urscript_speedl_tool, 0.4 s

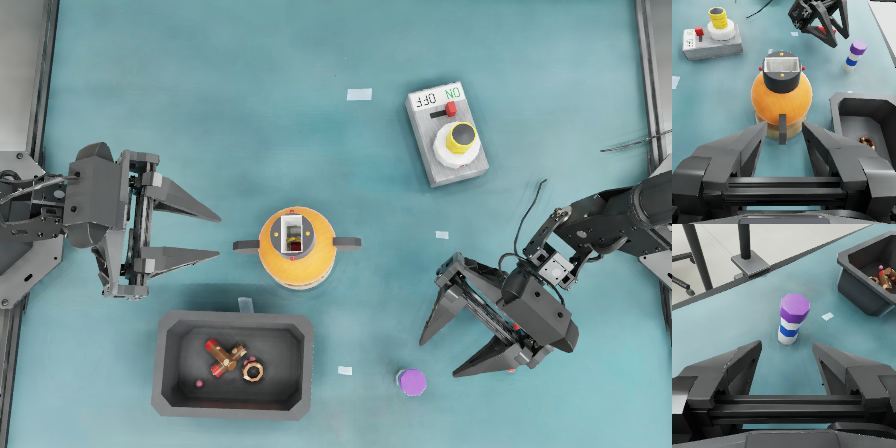R 146 720 -7, -63 44 -64, -75 -13 65, 50. L -132 638 120, 88 48 -2, 0 -4 -100, 33. Camera 781, 2 98 20, 100 -2 0

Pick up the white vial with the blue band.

speedl(in_tool([-0.016, 0.006, 0.017, 0.10, 0.21, 0.22]), a=5) # right
rq_move(66) # right
speedl(in_tool([0.000, 0.000, 0.000, 0.00, 0.00, 0.00]), a=5) # left
rq_move(127) # left
